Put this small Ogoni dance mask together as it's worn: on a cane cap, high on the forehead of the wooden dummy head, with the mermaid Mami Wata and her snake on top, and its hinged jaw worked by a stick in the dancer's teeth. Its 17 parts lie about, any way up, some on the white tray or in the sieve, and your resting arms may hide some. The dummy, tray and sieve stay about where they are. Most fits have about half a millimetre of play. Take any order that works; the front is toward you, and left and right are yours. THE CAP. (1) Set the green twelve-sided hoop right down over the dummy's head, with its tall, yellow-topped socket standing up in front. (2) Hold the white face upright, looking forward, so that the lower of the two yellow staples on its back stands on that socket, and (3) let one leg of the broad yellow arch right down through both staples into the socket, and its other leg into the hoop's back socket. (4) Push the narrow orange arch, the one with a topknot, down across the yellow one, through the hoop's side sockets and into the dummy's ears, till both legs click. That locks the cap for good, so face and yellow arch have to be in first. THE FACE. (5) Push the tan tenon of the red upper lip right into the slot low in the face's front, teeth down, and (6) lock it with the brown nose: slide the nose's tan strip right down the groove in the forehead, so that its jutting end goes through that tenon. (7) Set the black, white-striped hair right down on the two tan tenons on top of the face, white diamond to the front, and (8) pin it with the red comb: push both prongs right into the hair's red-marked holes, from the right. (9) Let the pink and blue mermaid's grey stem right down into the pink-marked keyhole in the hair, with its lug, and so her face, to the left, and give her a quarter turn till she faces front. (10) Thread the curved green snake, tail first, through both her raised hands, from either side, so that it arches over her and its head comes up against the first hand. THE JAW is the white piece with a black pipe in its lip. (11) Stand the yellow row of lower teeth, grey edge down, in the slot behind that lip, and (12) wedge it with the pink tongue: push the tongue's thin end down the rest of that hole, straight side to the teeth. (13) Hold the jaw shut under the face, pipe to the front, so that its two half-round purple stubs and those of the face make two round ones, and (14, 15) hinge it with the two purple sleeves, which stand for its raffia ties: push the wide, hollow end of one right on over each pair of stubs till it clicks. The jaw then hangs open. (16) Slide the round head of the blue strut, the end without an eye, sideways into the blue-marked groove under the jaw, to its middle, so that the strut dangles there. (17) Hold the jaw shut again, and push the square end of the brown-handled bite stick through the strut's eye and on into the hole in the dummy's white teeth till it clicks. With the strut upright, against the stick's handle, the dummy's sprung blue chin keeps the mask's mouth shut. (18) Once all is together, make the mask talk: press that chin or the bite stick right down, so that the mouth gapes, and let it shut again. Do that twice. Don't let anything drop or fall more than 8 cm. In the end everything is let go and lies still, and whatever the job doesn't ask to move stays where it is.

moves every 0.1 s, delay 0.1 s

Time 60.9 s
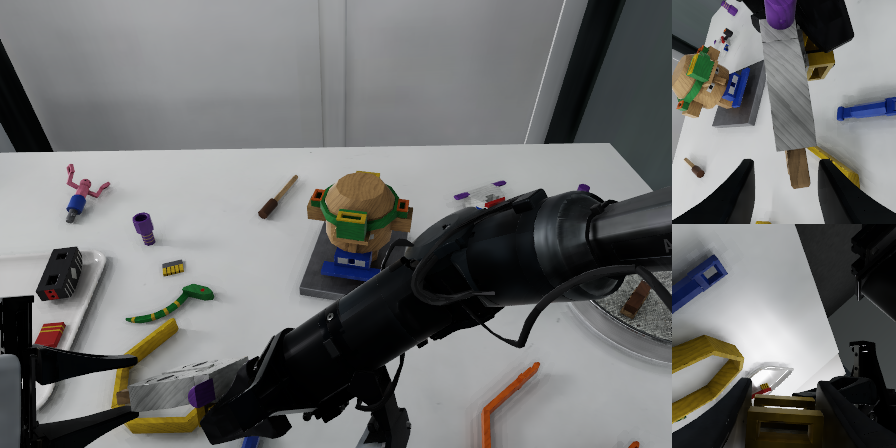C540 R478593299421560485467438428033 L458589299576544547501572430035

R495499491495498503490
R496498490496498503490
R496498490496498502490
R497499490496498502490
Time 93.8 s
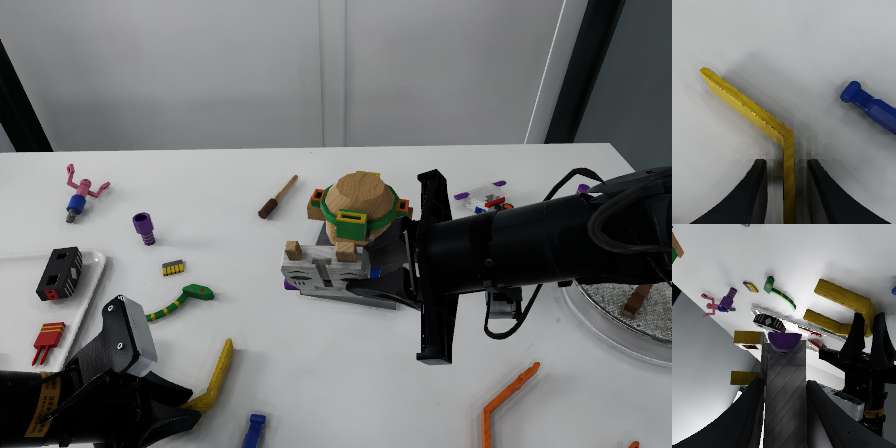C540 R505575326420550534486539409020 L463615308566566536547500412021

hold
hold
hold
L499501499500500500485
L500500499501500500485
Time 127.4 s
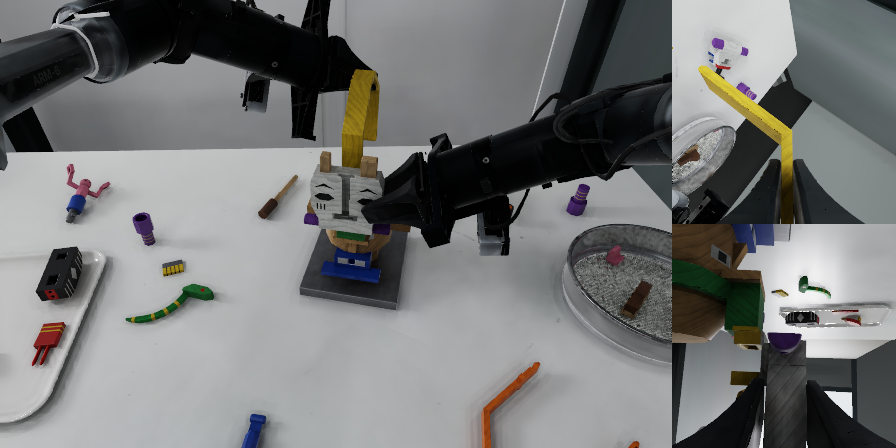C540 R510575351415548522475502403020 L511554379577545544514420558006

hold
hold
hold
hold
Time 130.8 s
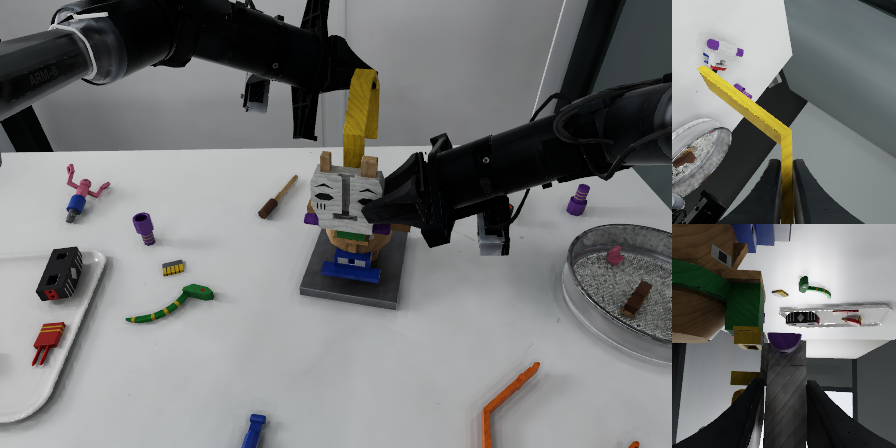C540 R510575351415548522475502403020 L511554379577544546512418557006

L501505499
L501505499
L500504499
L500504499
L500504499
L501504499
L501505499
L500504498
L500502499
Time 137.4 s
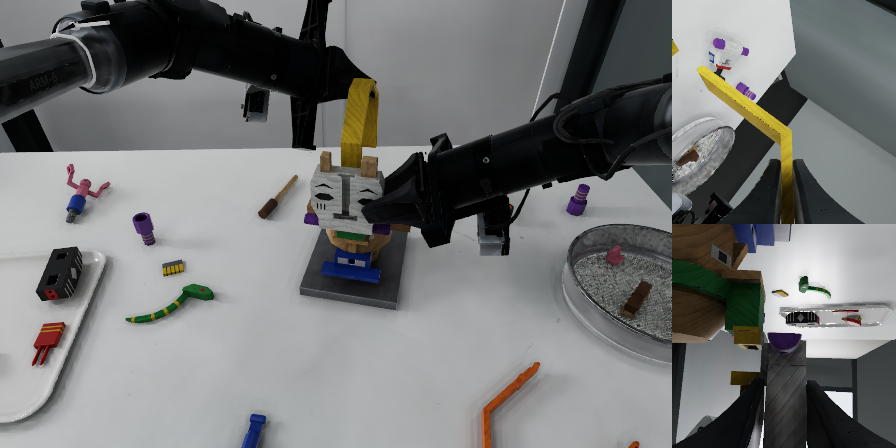C540 R510575351415548522475502403020 L511556379578543545512419558006

R502499502
R502499502 L500502502
R502499502 L500503502
R502499502 L500504502
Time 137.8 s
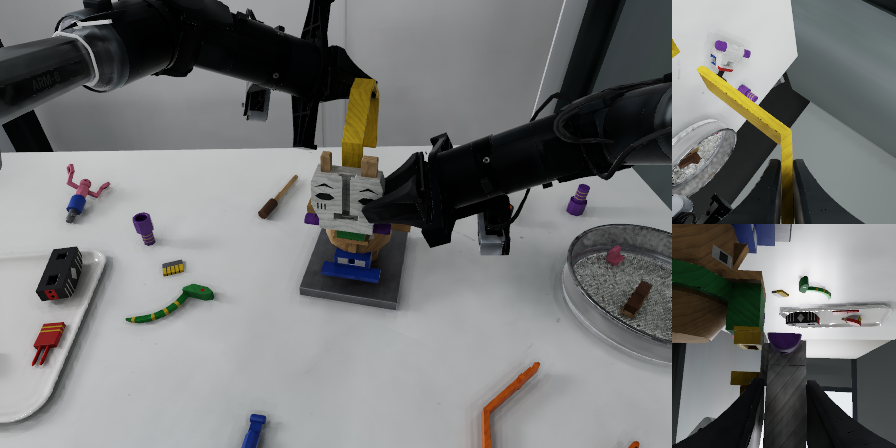C540 R511575351415548522476502403020 L511556379577544545513419558006

R501499502 L500506502
L500507502
L500509501
L499510501
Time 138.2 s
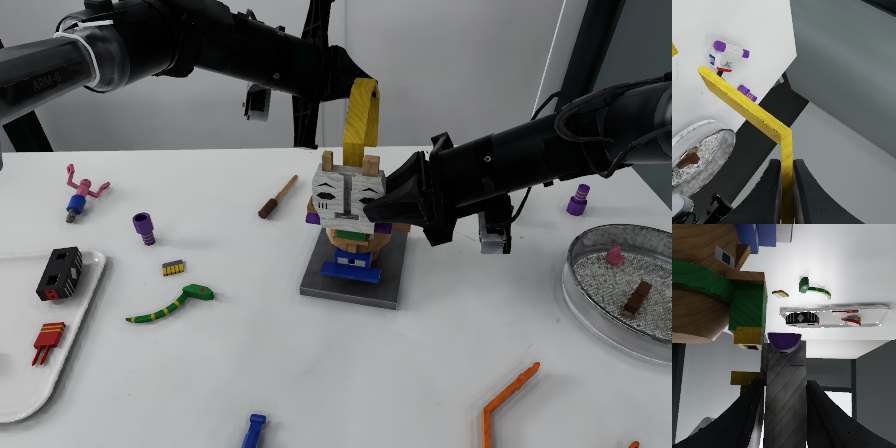C540 R511575352415548522476502403020 L511556379577544546512419557006

L499511501
L499506501
L500503500
hold
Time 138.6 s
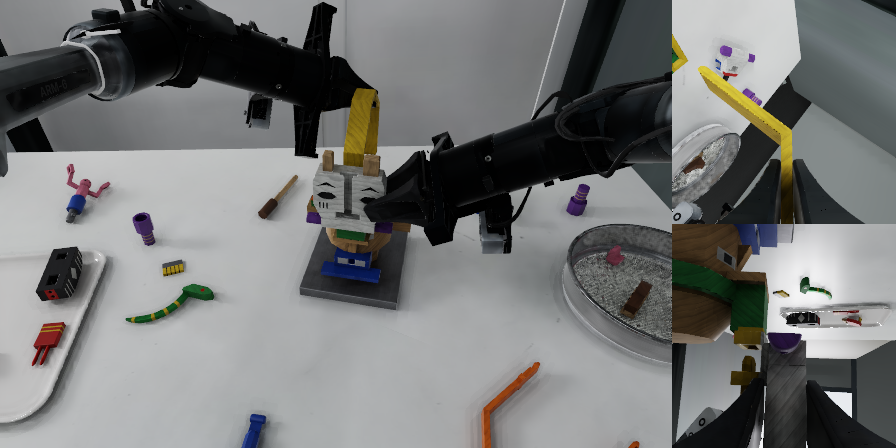C540 R511575352415548522476502403020 L511559379577545546513419557006

hold
L499503500
L499506500
L499506500
L499506500
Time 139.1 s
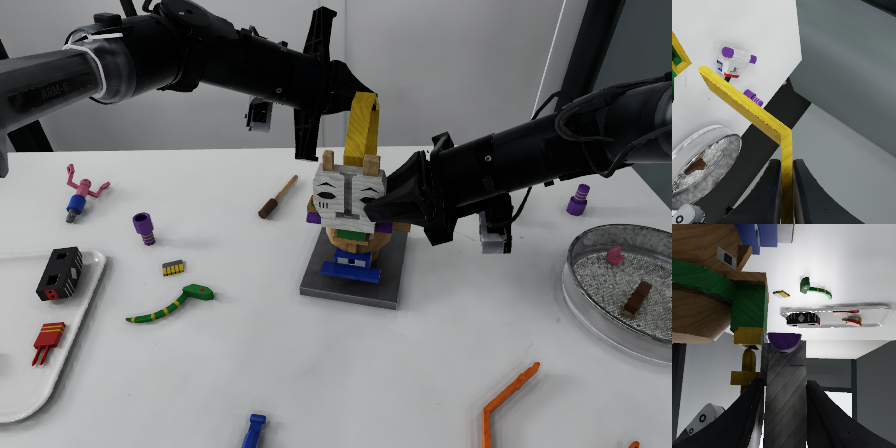C540 R511575352415548522476502403020 L511561379577545546513419557006

L500507500
L500506500
L500507500
L500509500
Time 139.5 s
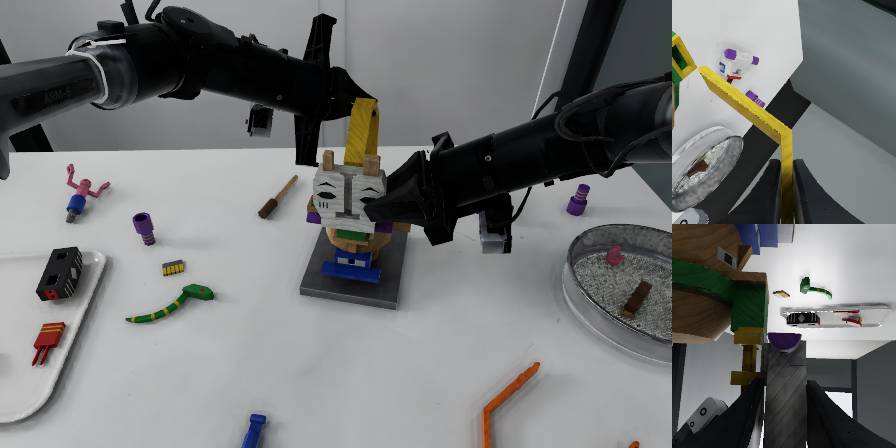C540 R511575352415549522475502403020 L511562379577544546513419557006

L499510500
L499512501500500501495
L499510500
L499510500
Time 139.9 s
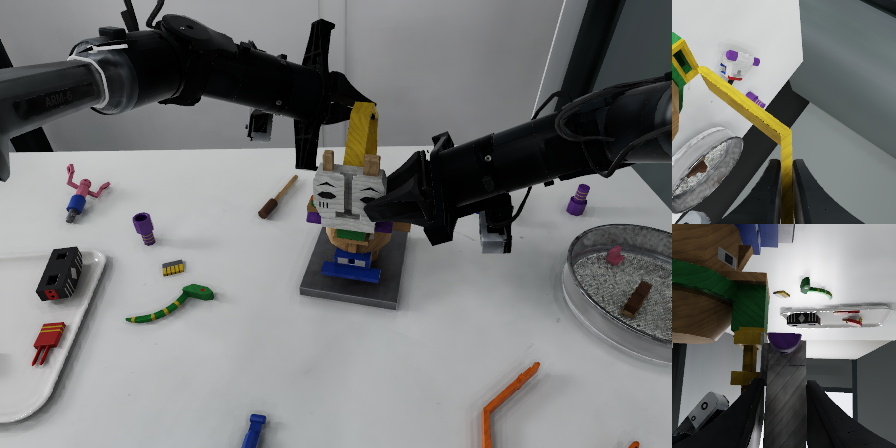C540 R511575352415549522475502403020 L511563379577544546512419557006

L499513501
L499516501
L499517501
L499519501
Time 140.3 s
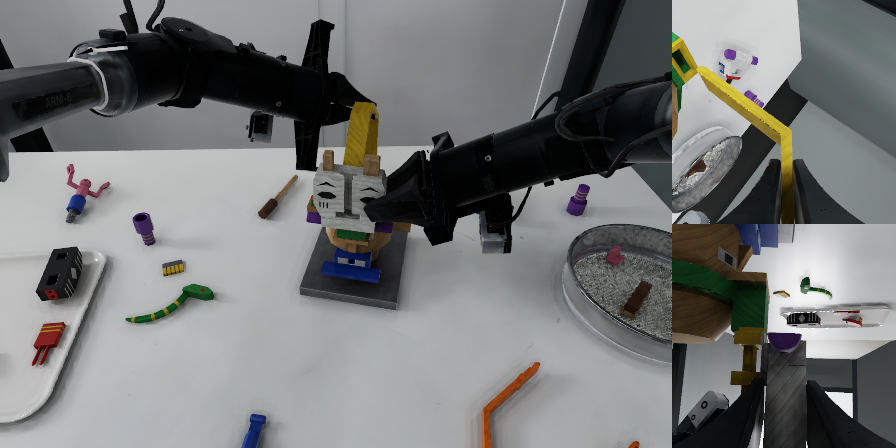C540 R511575352415549522475502403020 L511563379578543546511418557006

L499522501499500503495
L498523501499500504495
L500500500500500500495
hold
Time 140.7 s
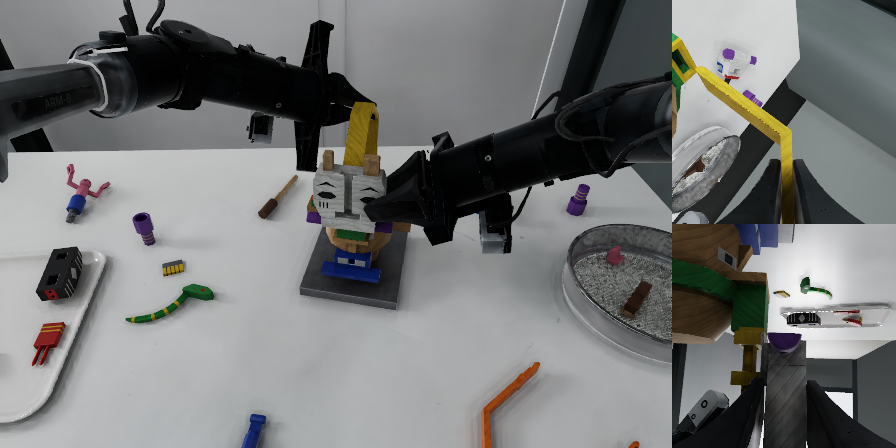C540 R511575352415549522475502403020 L511563379578542546511418557006

L500503500
L500503500
L500506500
L499509500
L499510500
L499513501500500502495
L499516501
L499517501
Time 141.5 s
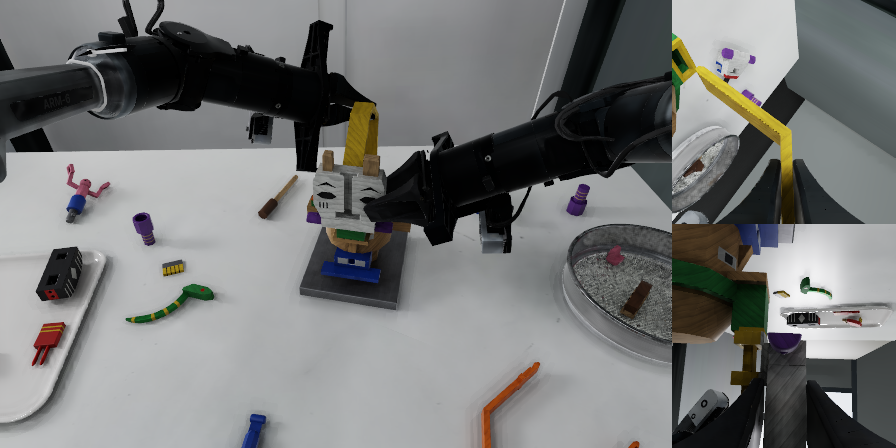C540 R511575352415549522476502403020 L511563379578541546510418556006

L499520501499500503495
L499522501499500503495
L499524501499500504495
L498524501499500504495
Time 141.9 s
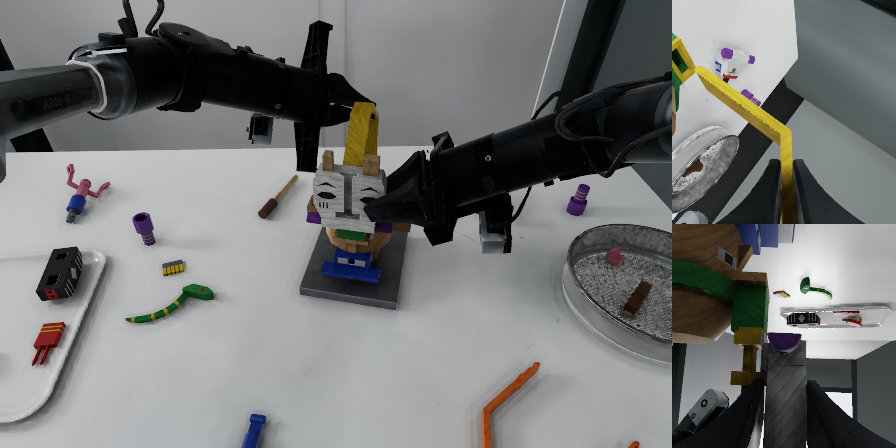C540 R511575352415549522476502403020 L511563379578541547510418556006

L498526501499500504495
L498527501499500504495
L498528501499500504495
L498529501499500504495
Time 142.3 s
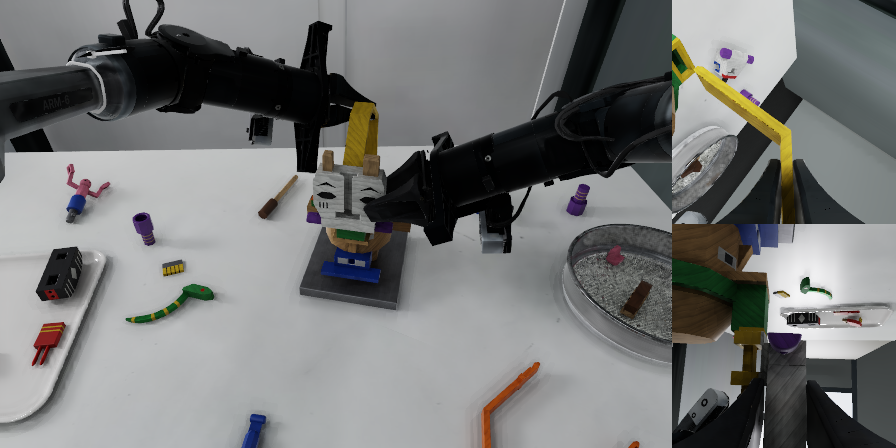C540 R511575352415549522475502403020 L511563379579540547509417556006

L498530501499500504495
L498530501499500505495
L498530501498500505495
L498530501498500505495
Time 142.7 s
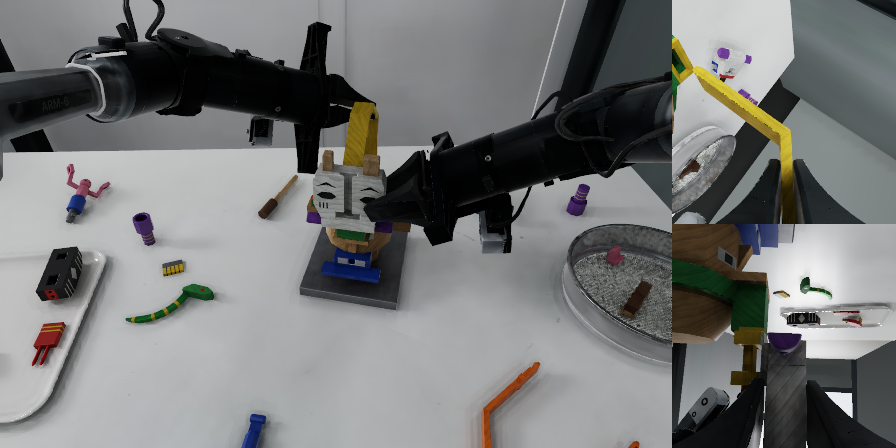C540 R511575352415549522475502403020 L511563379579539547508417555006

L498530501498500505495
L498530501498501505495
L498530500498501505495
L498530500498501505495
L498530501498501505495
R500500499500501500517 L498530501498501505495
R500500500500501500517 L498530500498501505495
R500500500500501500513 L498530500498500505495
L498528501499500505495
